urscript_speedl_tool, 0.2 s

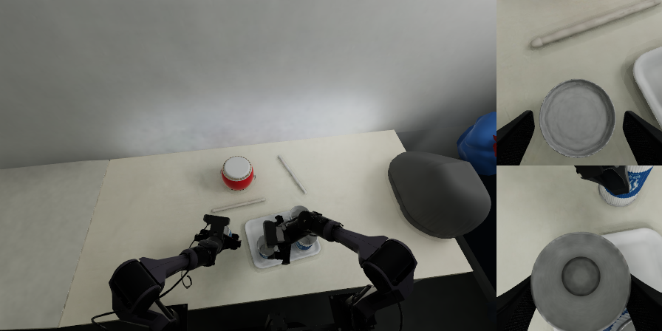R 62 962 315, -52 86 -3, -8 -1 100, 76. L -116 999 368, 8 82 57, 99 1 -16, 87. Camera 1067, -1 83 56, 100 2 0

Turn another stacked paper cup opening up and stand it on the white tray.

speedl(in_tool([-0.013, -0.001, 0.018, 0.00, 0.00, 0.00]), a=5) # right
rq_move(71) # right
speedl(in_tool([-0.003, 0.007, 0.016, 0.00, 0.00, 0.00]), a=5) # left
rq_move(30) # left
